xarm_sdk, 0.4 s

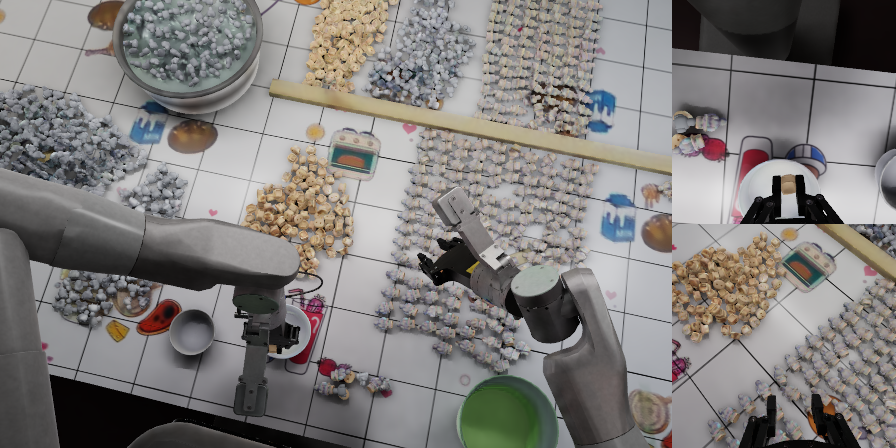R 429 -149 131, 39 49 -78, 75 -66 -4, 34. L 238 79 68, -23 -3 -97, -13 99 0, 14. Camera 137 -48 1104, 30 6 -95, 21 -98 0
right.set_servo_cartesian([429.1, -148.8, 131.0, -177.4, -38.6, 47.3])
right.set_gripper_position(409)
left.set_servo_cartesian([237.8, 78.9, 67.8, 179.9, -13.6, -172.8])
left.set_gripper_position(167)

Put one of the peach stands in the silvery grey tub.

right.set_servo_cartesian([379.4, -123.5, 115.7, -178.8, -33.0, 64.1])
right.set_gripper_position(399)
left.set_servo_cartesian([233.7, 141.5, 67.7, 180.0, -12.7, -167.0])
left.set_gripper_position(0)
